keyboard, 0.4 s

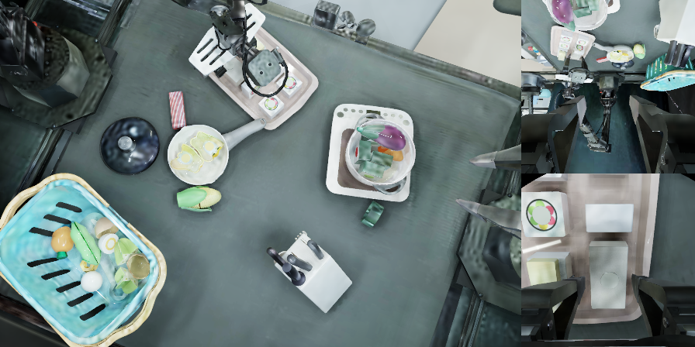R -71 727 353, -1 100 0, -71 0 -71, 46. L 248 470 72, -76 57 31, -37 1 -93, 46. Camera 757, -1 98 18, 100 1 0

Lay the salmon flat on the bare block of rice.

R> a5 r40 s3 e1 L> r1
